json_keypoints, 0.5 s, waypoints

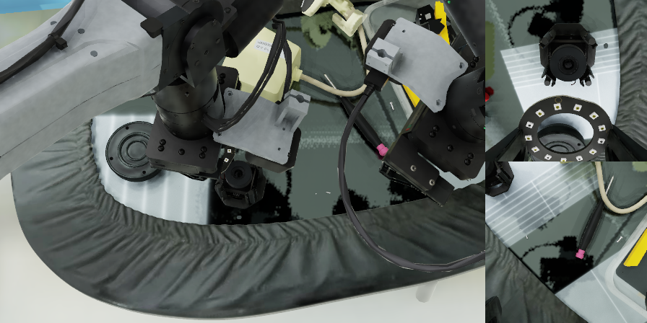R 247 -144 126, 24 33 -91, 81 -59 0, 98. L 263 64 89, 1 0 -100, -96 28 -1, 54. Camera -2 0 700, 37 4 -93, -7 -100 -7
{"right": {"points": [218.1, -183.5, 235.8, 199.3, -109.4, 126.2, 294.1, -178.8, 126.0]}, "left": {"points": [261.8, 63.4, 209.1, 227.6, 73.9, 88.7, 298.4, 53.6, 89.4]}}

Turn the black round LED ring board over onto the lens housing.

{"right": {"points": [216.3, -184.2, 236.7, 197.1, -109.8, 127.2, 292.6, -179.4, 127.0]}, "left": {"points": [261.4, 63.7, 209.1, 228.5, 73.9, 88.9, 296.2, 54.8, 89.3]}}
